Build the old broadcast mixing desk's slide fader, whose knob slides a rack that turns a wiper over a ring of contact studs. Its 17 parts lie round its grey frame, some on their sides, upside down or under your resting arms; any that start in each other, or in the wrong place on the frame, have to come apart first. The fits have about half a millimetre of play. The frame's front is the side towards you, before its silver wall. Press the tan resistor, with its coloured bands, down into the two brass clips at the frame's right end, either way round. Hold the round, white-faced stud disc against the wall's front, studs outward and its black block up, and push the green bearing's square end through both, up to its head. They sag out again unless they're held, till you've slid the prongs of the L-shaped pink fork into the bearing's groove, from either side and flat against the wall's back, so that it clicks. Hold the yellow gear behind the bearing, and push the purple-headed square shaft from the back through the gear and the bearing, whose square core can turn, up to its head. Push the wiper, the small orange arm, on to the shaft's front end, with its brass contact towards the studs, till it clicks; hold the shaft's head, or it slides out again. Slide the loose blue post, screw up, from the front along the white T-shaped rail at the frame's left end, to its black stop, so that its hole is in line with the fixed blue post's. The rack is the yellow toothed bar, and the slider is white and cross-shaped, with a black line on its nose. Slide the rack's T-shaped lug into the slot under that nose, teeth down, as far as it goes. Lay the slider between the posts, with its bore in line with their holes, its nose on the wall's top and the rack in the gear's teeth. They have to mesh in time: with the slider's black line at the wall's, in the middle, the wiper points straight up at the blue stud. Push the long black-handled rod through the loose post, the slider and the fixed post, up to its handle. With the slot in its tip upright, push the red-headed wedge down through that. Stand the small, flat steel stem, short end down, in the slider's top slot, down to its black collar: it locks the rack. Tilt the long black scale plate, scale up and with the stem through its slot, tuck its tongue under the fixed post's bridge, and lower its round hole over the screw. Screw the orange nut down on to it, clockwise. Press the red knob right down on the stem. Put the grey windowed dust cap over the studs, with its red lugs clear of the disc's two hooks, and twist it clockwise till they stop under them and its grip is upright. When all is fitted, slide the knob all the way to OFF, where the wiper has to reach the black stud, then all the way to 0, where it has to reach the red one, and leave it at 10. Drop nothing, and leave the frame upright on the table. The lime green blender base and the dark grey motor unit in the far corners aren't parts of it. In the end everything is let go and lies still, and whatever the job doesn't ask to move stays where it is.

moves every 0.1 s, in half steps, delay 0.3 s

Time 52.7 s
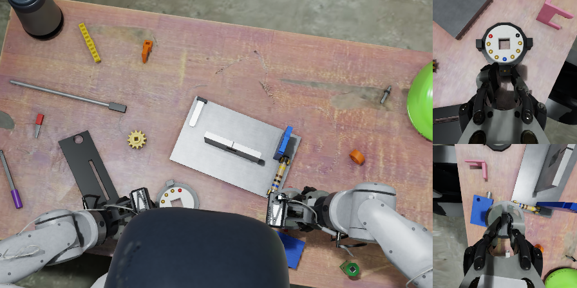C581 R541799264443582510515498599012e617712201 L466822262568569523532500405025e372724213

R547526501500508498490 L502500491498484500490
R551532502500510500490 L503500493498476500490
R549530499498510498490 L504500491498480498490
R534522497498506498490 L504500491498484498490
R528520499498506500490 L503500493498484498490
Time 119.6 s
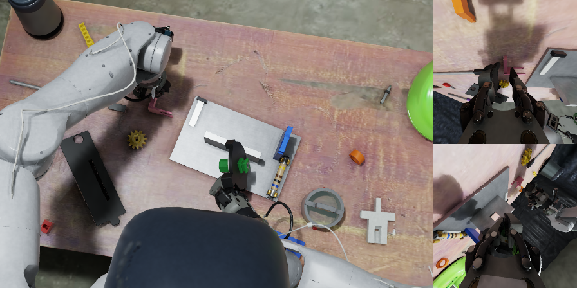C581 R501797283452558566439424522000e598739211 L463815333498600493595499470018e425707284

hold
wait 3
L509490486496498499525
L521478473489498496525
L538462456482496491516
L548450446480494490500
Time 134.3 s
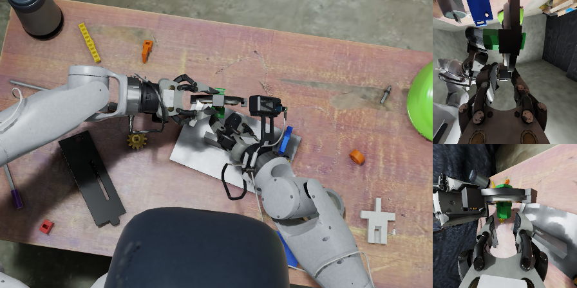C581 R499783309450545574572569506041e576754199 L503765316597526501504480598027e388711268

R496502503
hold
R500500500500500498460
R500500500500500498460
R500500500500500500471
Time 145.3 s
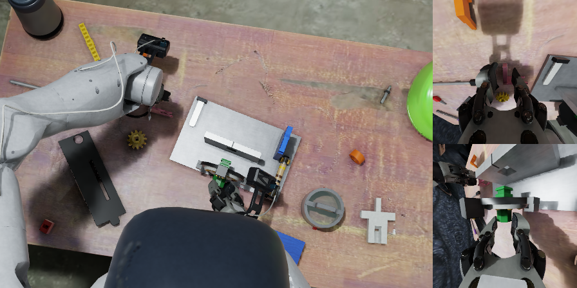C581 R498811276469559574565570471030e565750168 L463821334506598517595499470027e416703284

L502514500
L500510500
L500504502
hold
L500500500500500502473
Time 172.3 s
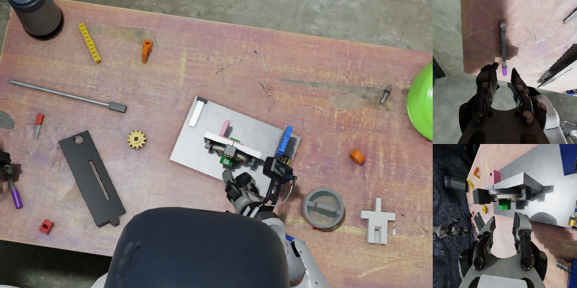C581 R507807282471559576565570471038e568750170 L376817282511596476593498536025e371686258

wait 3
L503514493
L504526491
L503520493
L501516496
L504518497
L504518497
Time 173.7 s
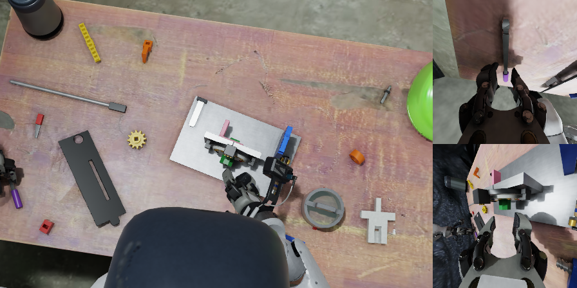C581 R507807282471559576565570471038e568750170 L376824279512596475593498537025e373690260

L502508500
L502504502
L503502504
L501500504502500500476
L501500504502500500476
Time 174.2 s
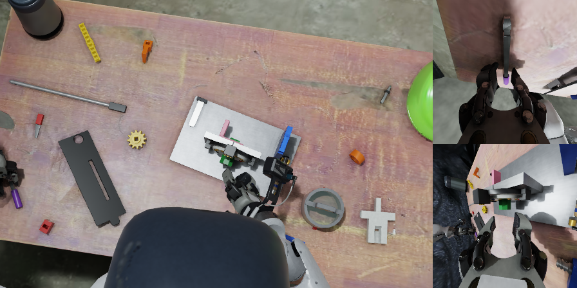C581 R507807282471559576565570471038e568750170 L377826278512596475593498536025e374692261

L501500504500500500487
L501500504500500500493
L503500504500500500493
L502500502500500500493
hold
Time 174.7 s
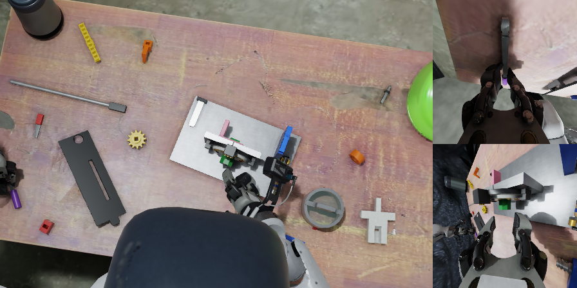C581 R507807282471559576565570471038e568750170 L377827279512596475593498536008e374692260

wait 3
R501480504496500503490 L502478502
R501460506495502505490 L504456501502502500493
R505436515494502511494 L524454509511510496493
R505428517491502516500 L548462515519518492493
R508442519496502509500 L541474512513514493493
R508456521491502514500 L543476512515516493493
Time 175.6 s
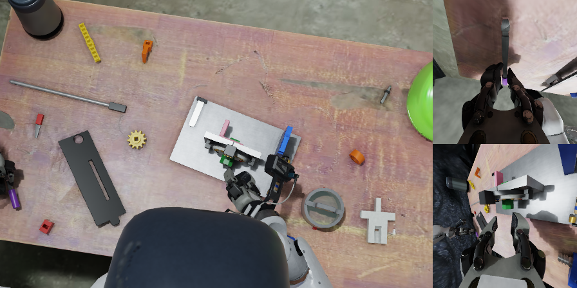C581 R506801281468561572562571467028e569750171 L379821279511597478594497533008e371688257

R509462523484500523500 L554472516521522494493e476488460
R511466526493502516500 L547478509515516493493e481494467
R513474524491500516500e486512523 L548478515516516491493
R507474523482498524500e486514533 L556474517521522492493
R513478526489502516500 L547478511515516493493
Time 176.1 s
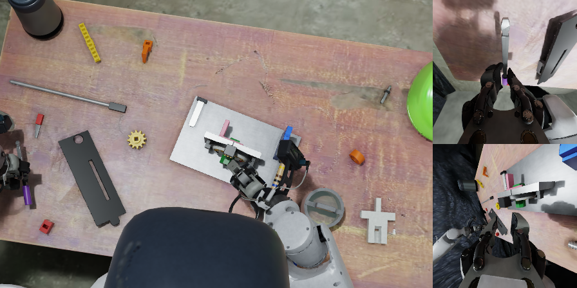C581 R508790286460563566551575459028e569752175 L391814282514598489598487516008e366683250

R511478526491498516500 L545478511515516495493
R509480523484492523500 L554474516521522494493
R513482526491496514500 L547478511515518493493
R515488526490496512500 L545478510515516493493
R511486522484490522500 L556474513521522492493
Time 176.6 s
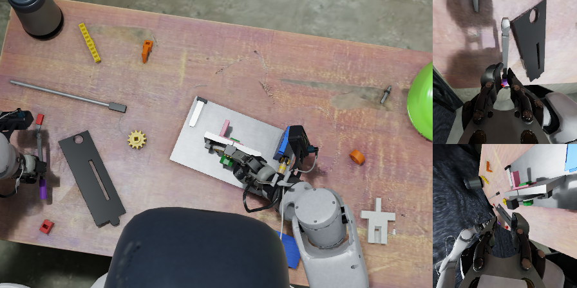C581 R508784289444562554537578449028e569754183 L405808286519598503598481495008e364682245

R517490523491494514500 L545480510515518493493
R515490524491496514500 L545480510515518493493
R508486521484490522500 L556474515521522492493e495508487
R513490524488494513500 L547478509515516493493e496508489
R515490526488494513500 L544480508515516493493
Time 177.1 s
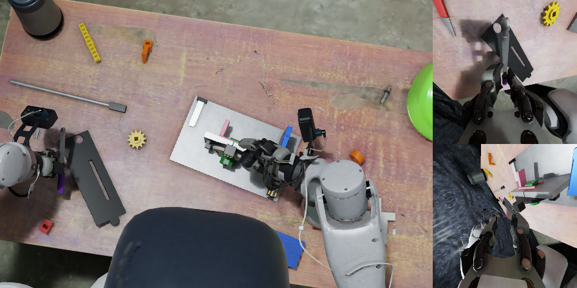C581 R510781292431558543529577443028e572755194 L416803289526596513595478476008e363681242

R508486521482490522500 L555474512519522492493
R512492522488494513500 L546478507513518493493
R511492522488494513500 L547478511515518495493
R506488521482492522500 L558472517521522494493
R510492520487496515500 L545478511515518493493
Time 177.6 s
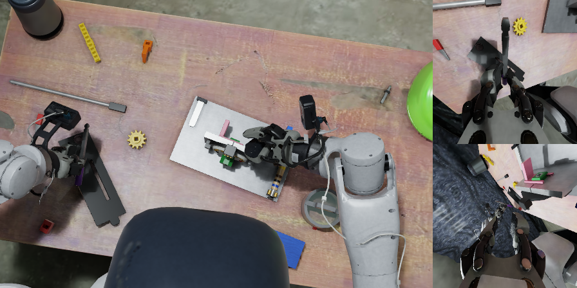C581 R513777297420552531522573435028e575754205 L429797291535591521587477457008e363682241

R510492520486496513500 L545478511515518493493
R508486521480492520500e525476552 L556472515521522494493
R508490519487496515500e529476541 L547478509515518495493e504506507
R512496520486498513500 L545480510515518493493e504508507
R510492520481496518500 L557476511519522492493
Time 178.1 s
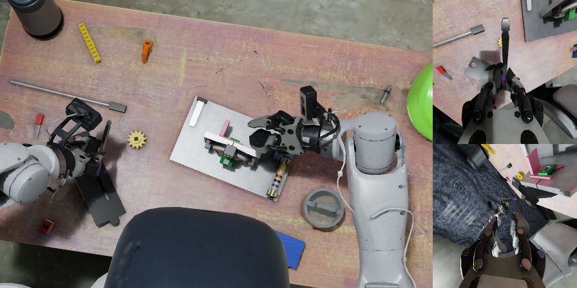C581 R514773301410539518514565425028e578751215 L443790295544585529576481438008e364682244

R508492521486498513500 L544480506515518495493
R506488521487500515500e513480534 L544478508515518495493
R507484523480500522500e512476538 L557474511519522492493
R512498518486500513500 L546480507515518493493
R502494518486502513500 L544480506515518493493
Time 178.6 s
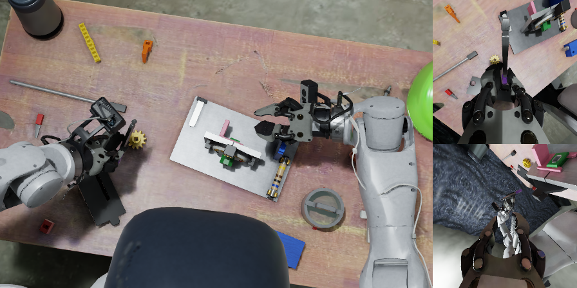C581 R516769305404527512506556417028e580747225 L455785297553578533565488425008e366682249

R492488522482502520500 L557474511519524492493
R491492518489502514500e503484526 L545480510515518495493
R482498510e511488512 L543480510515518495493e511510516
R478508500 L555476512519522494493e514512522
R480502500 L545480510515516493493
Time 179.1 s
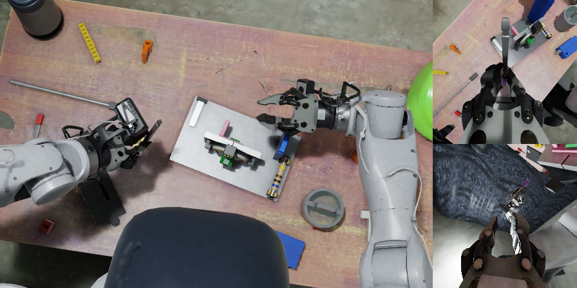C581 R517766311401513511496544410028e580744231 L468778299564570533549496413008e370682255

R487498498 L544480508515518493493
R496500499e515488505 L555476512519524494493
Re520484506 L545478510515516495493
R502506498 L543478512515516495493
L556474513521524492493
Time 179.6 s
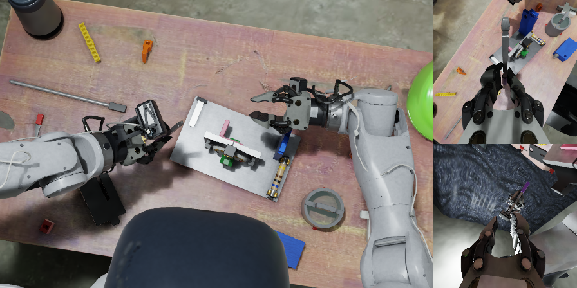C581 R513767311401513511496544410028e581743232 L481773301573561531532508406008e374684261

L545478510515518493493
Re514488507 L543482510515516495493
Re516484509 L555474512521524494493e525512524
R502504500 L542478508515518495493e517512515
L541480512513514493493
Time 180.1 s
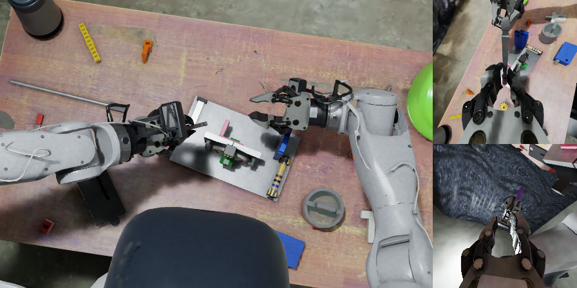C581 R514767311402514511497544410028e583741233 L492767303580553527520519404008e379684267

L549480511517520493493
L545478510515518495493
Re513486506 L534484508512514498493
Re516484507 L530484508511512496493
R504504497 L526486507511510496493
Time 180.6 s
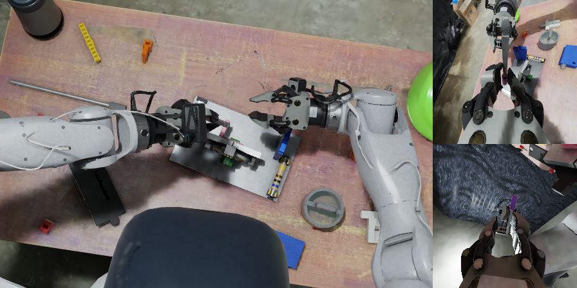C581 R514768311402515510497544410028e586739234 L505761305588544519503534406008e386686273

L520490506508508498493
L517490505506508499493
L511492504505506497493e502508502
L511492504505504497493e502510500
Re510486508 L509496502504504499493
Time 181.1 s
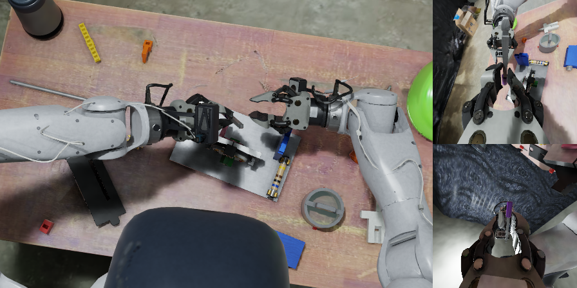C581 R514767311402515510497544410028e588737235 L511759306590541514496541409008e390686276

Re512484508 L511494504504506499493
R502504498 L513492504504506499493
L509494504
L502496502
hold
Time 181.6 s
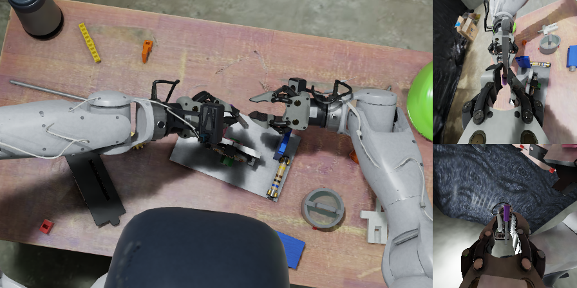C581 R514767311402515510497544410028e589736235 L514757307591539512493544410008e392687277

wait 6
R486502503
R476504503
R478500500
R479500498
R482502500
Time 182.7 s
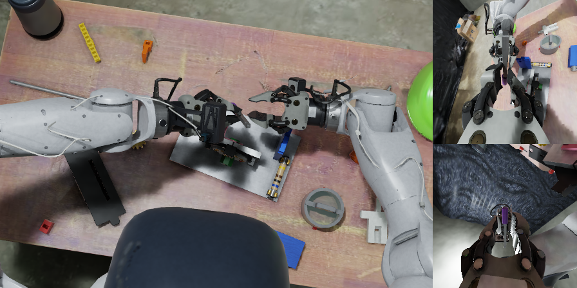C581 R512768311402515510497544410028e588736236 L514757307591539512492545411008e392687278

R480500500
R488500500e498494511
R487500498e500492510
R487504498
R486502501
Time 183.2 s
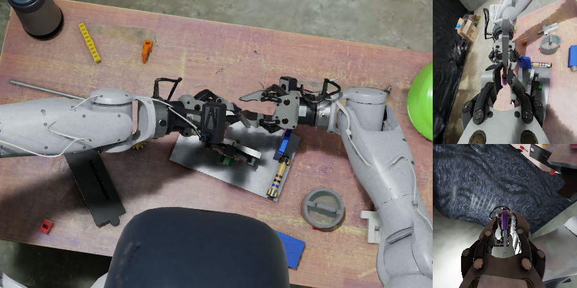C581 R508768311402514511497544410028e587736236 L514757307591539512492545411008e392687278

R488500500
R492500500
hold
R498500498498498502473
R498500498498498502473
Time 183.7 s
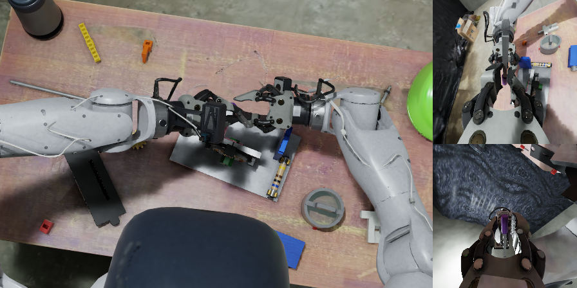C581 R506768311402515510497544410028e587736237 L514757307591539512492545411008e392687278

R498500500500500500486
R500500502500500500487
R500500500500500500487
R500500500500500500487
hold
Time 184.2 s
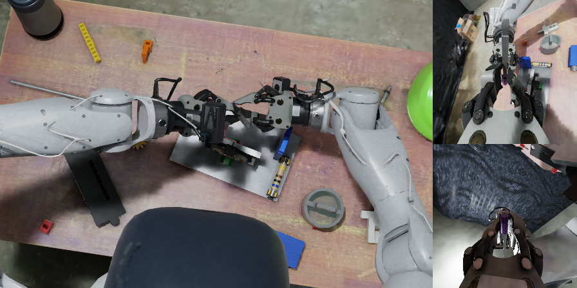C581 R505768311401514509498544410014e586736238 L514757307591539512492545411008e392687278

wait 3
L502500500500500500514
L502500500500500498508
L500498500500500498505
L498502502
L497502505
L497502505
L484496501
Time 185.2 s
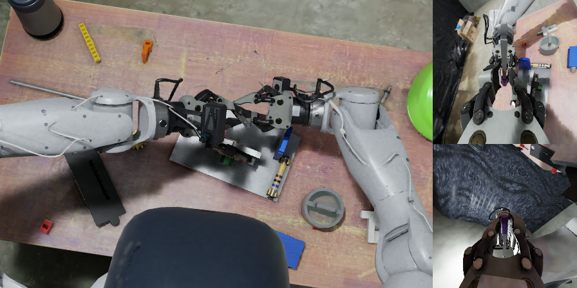C581 R505768311401514509498544410014e586736238 L515757306592538511492545411016e392687277

L473490499
L478494500
L482494502
L480494500
L480494500
L482496500
L486496501
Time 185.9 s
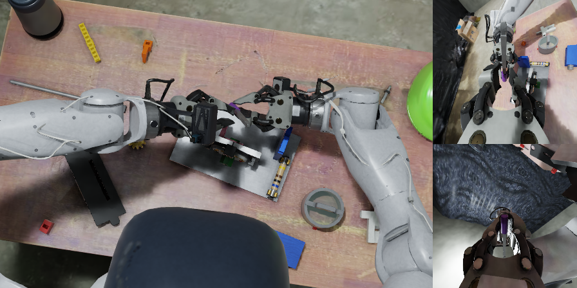C581 R505768311402514510498544410014e586736238 L510754306592538511492545411016e389685275

L486498503
L486496501
L484496499
L488498500
L494500501
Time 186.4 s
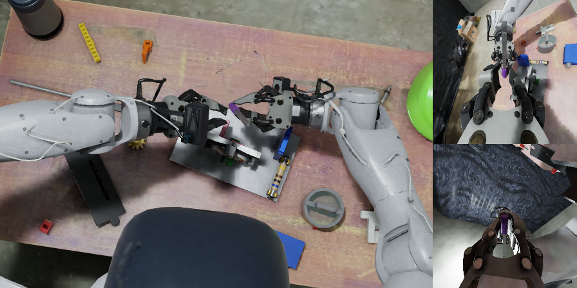C581 R505768311402514510498544410014e586736238 L507753305592538511492545411016e386684273

hold
L496502503
L496502503
L496502503
L496502503
L496502503
L496502503
L496502503
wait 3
L488514502497496507540
L478528500494492513540
L467542498490488520539
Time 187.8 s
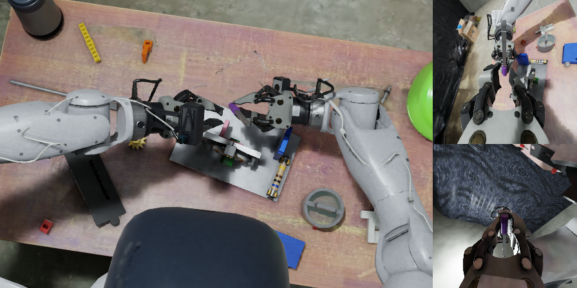C581 R505768311401514510498544410014e586736238 L506753305592538511492545411016e384683272

L459552498485484525520
L475530499491490514508
L475530497491492514500
L461546498486486523500
L471534498491490516500e493508493
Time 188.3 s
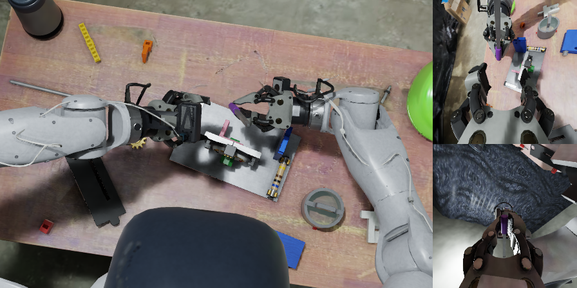C581 R505768311401514510498544410014e586736238 L498763306583554516495536407066e383683271

L473532497491490516500e495510495
L461548500486486523500
L475534497491490516500
L473536497491490516500
L460550496486486523500
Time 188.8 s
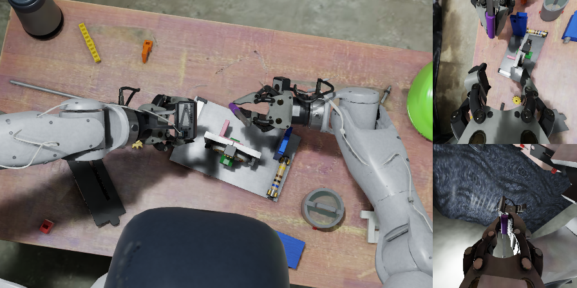C581 R505768311401514510498544410014e586736238 L488774306569570518500525403066e382683270

L471538498489490516500
L473538497489490516500
L461552498486486523500
L473538497491490516500e507516507
L471538498491490518500e509518506
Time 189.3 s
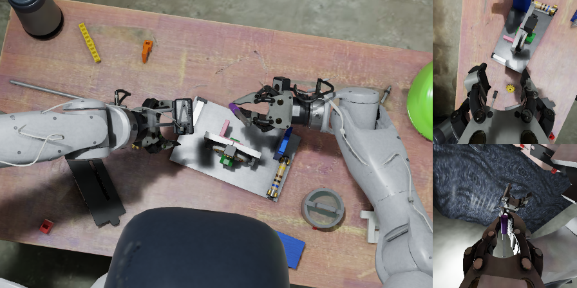C581 R505768311401514510498544410014e586736238 L480784306554582517506517402066e384684272

L461548498486486523500
L475536499491490516500
L473536499491490516500
L460550496486484523500
L471538498489488518500
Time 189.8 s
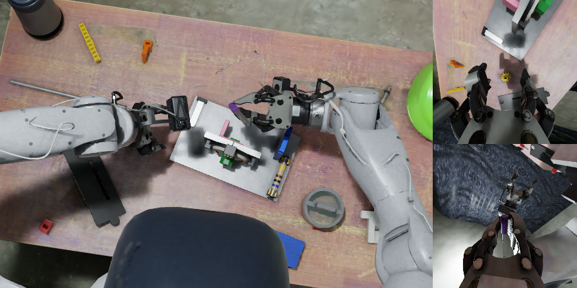C581 R505768311401514510498544410014e586736238 L471795306537592514514509401066e388687275

L475536497489492516500
L467542498489488518500
L471540496491490518500e518528507
L476534494491492514500e515526505
L485526497492492510500
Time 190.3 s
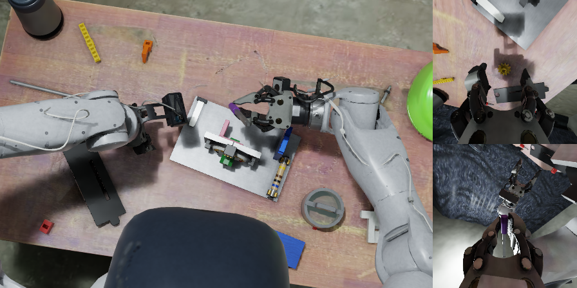C581 R505768311401514510498544410014e586736238 L462806306519598507525502403066e393690278

L485522499494494509500
L487518498496496509500
L489516498495496507500
L493512497497496505500
L495510497497498505500
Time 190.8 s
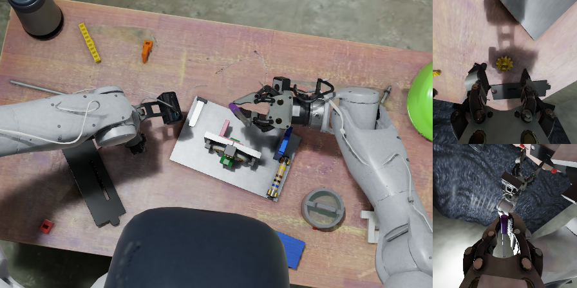C581 R505768311401514509498544410014e586736238 L456813306508600502530500405066e397694279

L493512495497498505500
L491512496497496505500
L491512496497496505500
L497508496
L499504496
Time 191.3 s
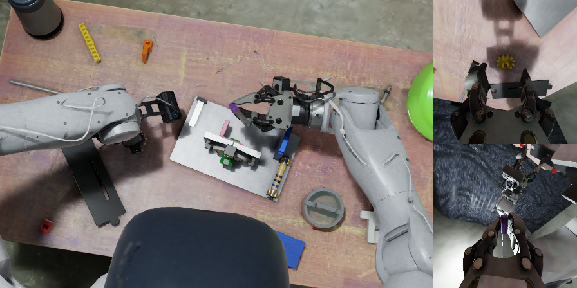C581 R505768311401514509498544410014e586736238 L454815306504600500533499406066e399696280

L499502496
L500502498
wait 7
L502516500
L502530498
L502524498
L500520498
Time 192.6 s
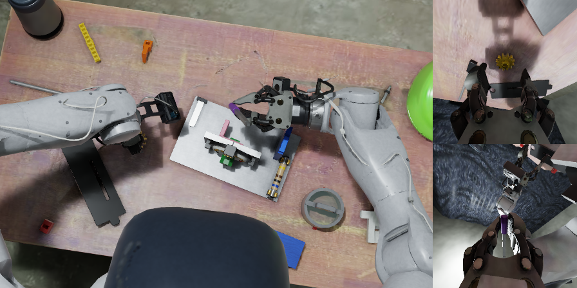C581 R505768311401514509498544410014e586736238 L453817306502600499534498406066e401697280

L500518502
L500518500500500498500
L500516500
L500510500
L500508500
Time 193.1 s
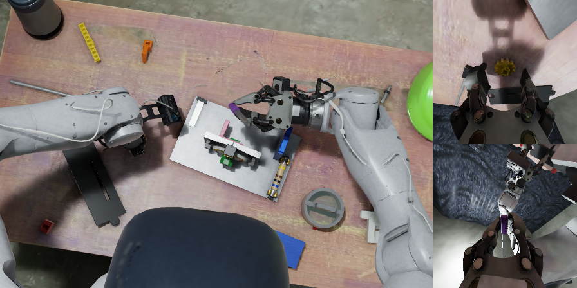C581 R505768311401514509498544410014e586736238 L454823305503600499534498406066e403700281

L500510500
L500514498
L502512498
L502506500
hold
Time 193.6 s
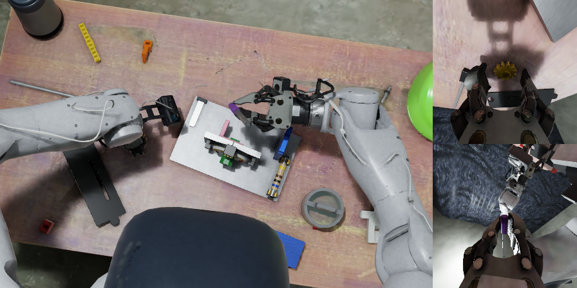C581 R505768311401514509498544410014e586736238 L453826305503600499534498406066e403702280

L500500500500500500460
L500500500500500500460
L500500500500500500460
L500500500500500500460
L500500500500500500460
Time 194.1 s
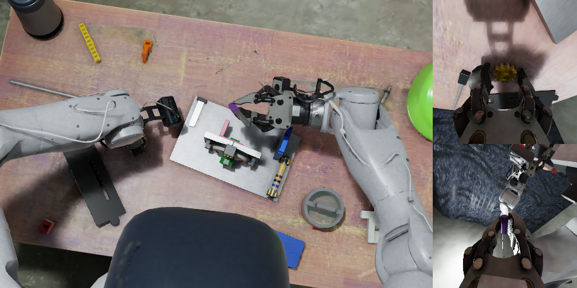C581 R505768311401514509498544410014e586736238 L453826305503600499534498406051e404703280

L500500500500500500460
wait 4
R493502504506502491490 L500478500
R485504509513504481490 L500454500
R484500509518504478490 L503434505
R482502510520504476490 L505426507
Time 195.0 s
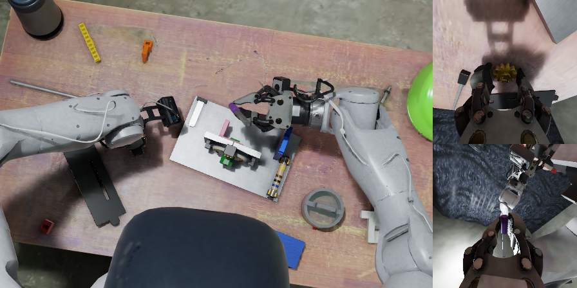C581 R504769312402517510499545411014e587736237 L453825304502600498534497406048e403701280

R489500504513502483490 L507448505
R491498504512502487490 L507448505502500498490e473480489
R491506508513504483490 L504436499e465476487
R487502507515504481490 L507424505503500495490
R493500504510502488490e511490502 L505448505
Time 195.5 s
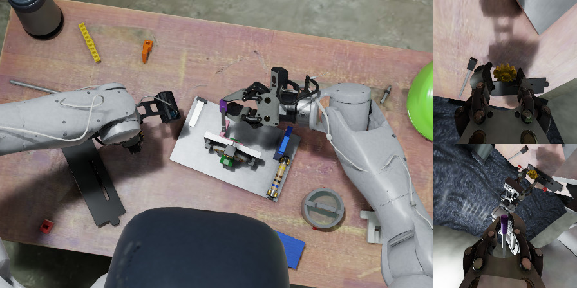C581 R500770314407533517505557418014e589735236 L453811304502600498535497406048e398694280

R493498504508502490490e511488502 L503448505
R493506507511502482490 L504436501
R487500507515502481490 L507424505501502496490
R491500504510502488490 L505446505
R491500504510502488490 L503446505
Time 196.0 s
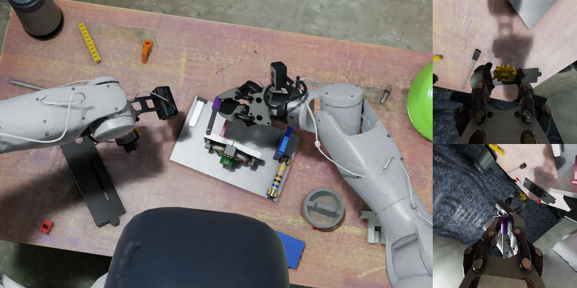C581 R497772315413544523512563424014e590734236 L454796304504600498535497406048e391688277

R489506506513504483490 L504432499e478486484
R484502503513502483490 L507422503e476484482
R488502500508500488490 L509446502
R486500503510500488490 L507446503501500496490
R487502509513502483490 L506434499
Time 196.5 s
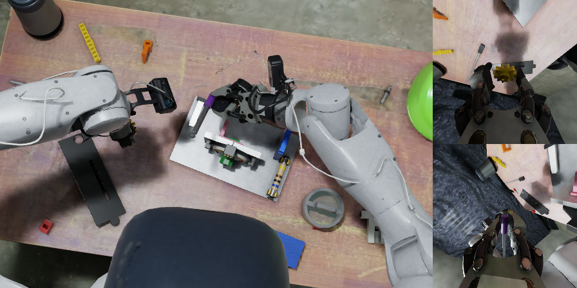C581 R494773317421553531519569431014e590734236 L454780303504600498534497406048e387682274

R483500505513502483490 L508424500501500496490
R486498503510502490490 L506446501
R485498505511502486490e498490513 L522460488501500485490
R482504510516504478490e495490517 L540462468497500476490
R481498506515500483490 L535468471498500480490
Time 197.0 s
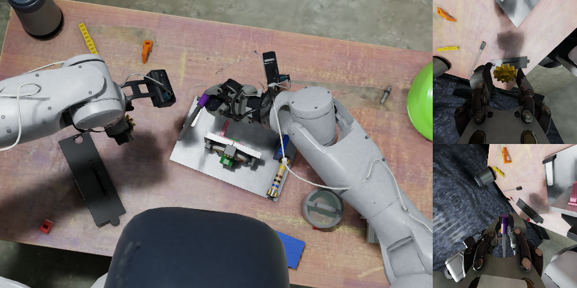C581 R491774319428559537527573437014e589734237 L456765303507600498535495406048e383678270

R480498504513500483490 L539492468498498478490
R484502509516504478490 L549512460497498472490
R478498504515502483490 L539516460495498476490
R476500505515502481490 L537514460495496476490
R478502511518504476490 L546514456494494471490
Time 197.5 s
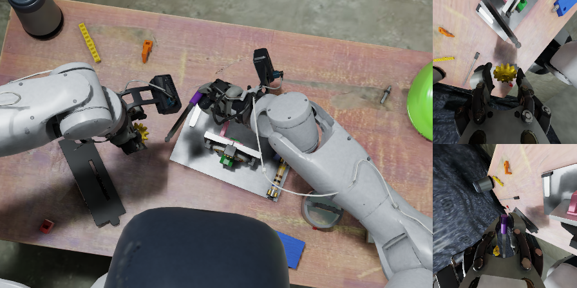C581 R488776322442565548539574445014e587733240 L467761294529596495533486407048e379678266

R478496504513500485490e488488523 L532512465496496478490
R482496500508500490490e494484522 L532510465496494478490
R493500507509502486490 L545508459494490469490
R493500504507500493490 L545508450491490467490
R494498501 L541506451491488467490
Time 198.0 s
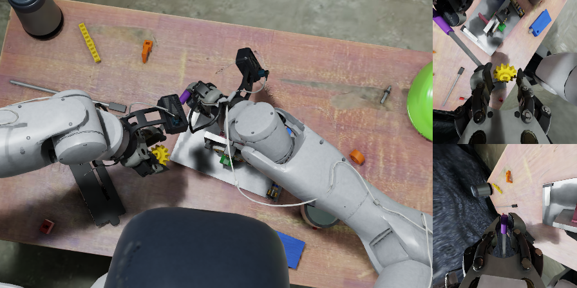C581 R484777324454568557549574453014e583734243 L478763286550587494533475409048e374683262

L539502458491484467490
Re507482513 L533502463490484469490
Re509478515 L527500472490482471490
R507500505 L524498475492480471490e486528470
R507500503 L517498480492478471490e486528470
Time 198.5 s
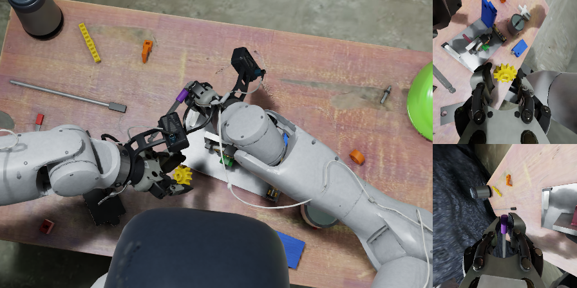C581 R482777323455567559550573455014e582732245 L490763276575566497534458416048e370689256

R504500501 L513498485490476471490
R502500502 L506500491491476473490
R502500502e506484509 L503502493491474475490
Re506482511 L494504501493472477490
R507500505 L489506506494472479490
